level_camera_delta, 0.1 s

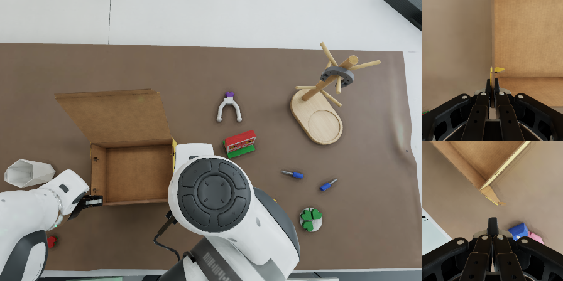R -44 542 -56, -16 98 -11, 65 19 73, 0. L -337 668 -75, 0 100 -1, 100 0 6, 6. Camera 751, 2 99 15, 100 -2 0

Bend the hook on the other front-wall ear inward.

R525521494495527507499 L500500500500500500494
